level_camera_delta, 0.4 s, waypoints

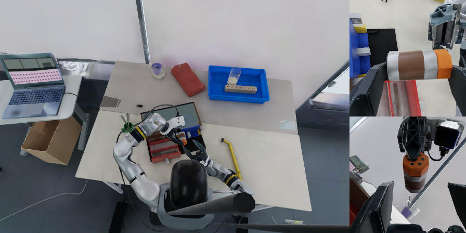R 78 927 348, -68 -48 55, 70 -65 30, 56. L 43 905 378, 69 71 -13, 7 -25 -97, 62. Camera 1093, 1 88 48, 100 -1 0

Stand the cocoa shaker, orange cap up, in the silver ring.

R499502500500500500499 L502497501501500499460
